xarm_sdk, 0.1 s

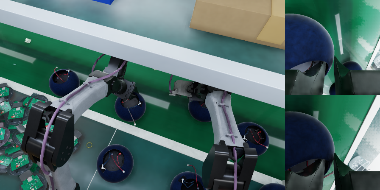R 573 -108 91, 48 13 -87, 84 21 50, 14. L 460 176 92, 49 -10 -87, 85 -16 50, 14. Camera 60 -17 809, 48 19 -85, 37 -93 0
right.set_servo_cartesian([573.3, -108.1, 91.4, 149.9, -0.4, 104.5])
right.set_gripper_position(136)
left.set_servo_cartesian([460.4, 176.2, 92.3, 150.1, 0.3, 79.4])
left.set_gripper_position(134)

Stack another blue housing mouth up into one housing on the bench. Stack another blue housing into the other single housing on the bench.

right.set_servo_cartesian([570.4, -108.7, 121.5, 150.2, -0.4, 104.5])
right.set_gripper_position(0)
left.set_servo_cartesian([460.3, 176.5, 124.0, 150.0, 0.2, 79.4])
left.set_gripper_position(0)
